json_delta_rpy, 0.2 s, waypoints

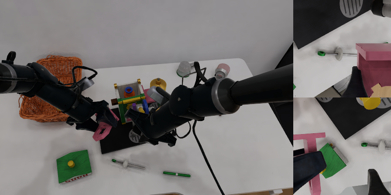R 271 -11 174, 18 46 -87, -41 -77 -49, 20. L 321 82 162, -14 -58 -81, -10 -80 59, 56. Camera 8 -5 695, 60 -7 -80, -11 -99 0

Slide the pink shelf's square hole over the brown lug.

{"right": {"position": {"x": 25.4, "y": -4.8, "z": -20.3}, "rotation": {"roll": -1.8, "pitch": -12.1, "yaw": -6.1}, "grip": 0.18}, "left": {"position": {"x": 27.0, "y": 17.2, "z": -20.6}, "rotation": {"roll": 5.0, "pitch": -11.2, "yaw": -18.2}, "grip": 0.15}}
